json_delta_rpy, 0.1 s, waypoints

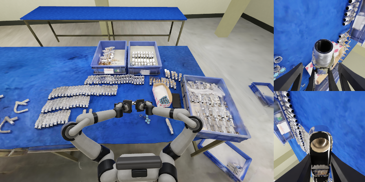R 498 -12 148, 68 36 -64, -68 1 -73, 28. L 478 40 163, 69 -32 -65, 69 -1 73, 54. Camera -69 18 1013, 63 -3 -77, -4 -100 2

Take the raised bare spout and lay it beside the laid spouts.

{"right": {"position": {"x": -0.5, "y": 0.0, "z": -0.8}, "rotation": {"roll": 0.1, "pitch": -0.1, "yaw": 0.0}, "grip": 0.00}, "left": {"position": {"x": 9.8, "y": -4.4, "z": -6.0}, "rotation": {"roll": -0.2, "pitch": -0.3, "yaw": -0.2}, "grip": 0.61}}
